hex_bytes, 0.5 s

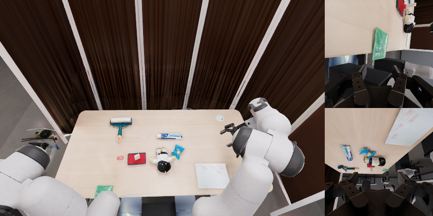R 419 913 572, -80 57 -18, 22 0 -98, 85. L -395 1086 250, 87 47 15, 47 -88 6, 56. Camera 1128, 2 74 67, 100 -3 0

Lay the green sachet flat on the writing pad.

8008008008008008000007FA75584B7FC7F6801577
